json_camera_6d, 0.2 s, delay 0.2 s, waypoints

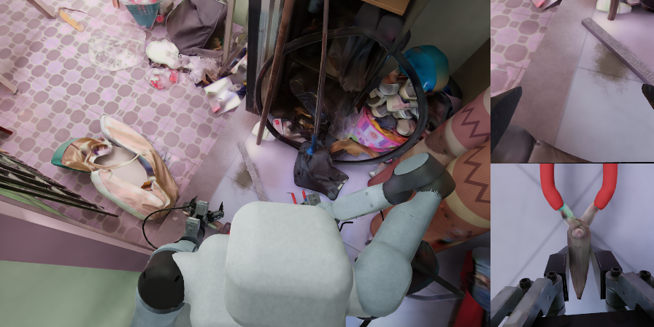R 267 251 1363, -3 25 97, 96 -25 10, 21. L -140 140 1244, 18 -52 83, 98 21 -8, 101. Camera 1427, 1 -35 -94
{"right": {"position": [0.267, 0.251, 1.363], "rotation": [-0.269, -0.934, 0.235, 0.963, -0.253, 0.097], "gripper": 0.021}, "left": {"position": [-0.140, 0.140, 1.244], "rotation": [0.130, -0.828, -0.546, 0.975, 0.206, -0.080], "gripper": 0.101}}

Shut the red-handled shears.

{"right": {"position": [0.228, 0.214, 1.374], "rotation": [-0.306, -0.924, 0.228, 0.951, -0.288, 0.108], "gripper": 0.000}, "left": {"position": [-0.140, 0.140, 1.244], "rotation": [0.130, -0.828, -0.546, 0.975, 0.206, -0.080], "gripper": 0.101}}
